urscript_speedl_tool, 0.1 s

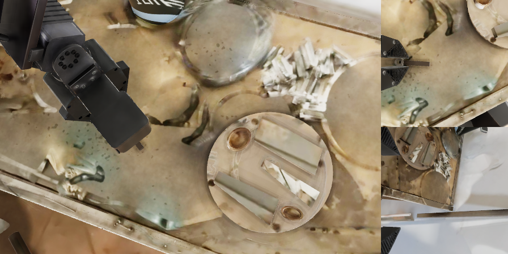R 178 545 -25, 6 60 80, 100 1 -8, 103. L -184 686 220, 6 100 -8, -78 0 -63, 13. Camera 707, -11 95 29, 99 12 0

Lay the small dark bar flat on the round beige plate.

speedl(in_tool([0.000, 0.000, 0.000, 0.00, 0.00, 0.00]), a=5) # right
rq_move(0) # right
speedl(in_tool([-0.001, -0.006, -0.013, 0.06, 0.01, -0.01]), a=5) # left
rq_move(255) # left
